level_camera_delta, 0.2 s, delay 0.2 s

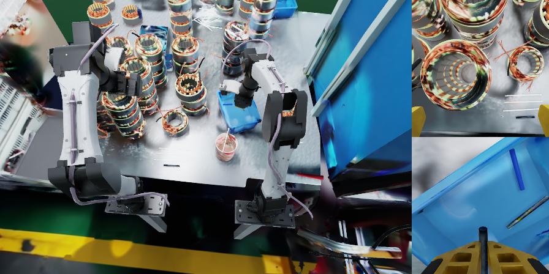R 154 772 577, -13 99 7, 27 -4 96, 3. L -252 561 476, 3 88 47, 100 1 -7, 94. Camera 878, 2 88 48, 100 -2 0

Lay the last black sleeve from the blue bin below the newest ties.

R527500477498496499497 L500500500
